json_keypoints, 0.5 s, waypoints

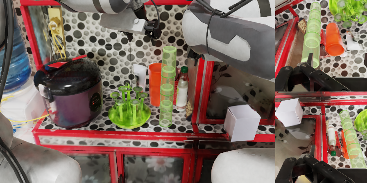R 354 -177 407, 49 0 -87, 2 100 2, 87. L 502 27 416, 41 -19 -89, 43 90 1, 87. Camera -308 -6 738, 84 6 -54, 5 -100 -2
{"right": {"points": [296.0, -178.0, 511.4, 353.3, -230.9, 405.6, 355.4, -123.8, 407.4]}, "left": {"points": [452.8, 49.5, 523.3, 524.9, 75.5, 416.6, 478.9, -21.5, 415.8]}}

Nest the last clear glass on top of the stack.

{"right": {"points": [296.0, -178.0, 511.4, 353.3, -231.0, 405.6, 355.4, -123.8, 407.4]}, "left": {"points": [418.7, 85.1, 515.7, 496.8, 107.2, 412.4, 450.9, 10.4, 412.6]}}
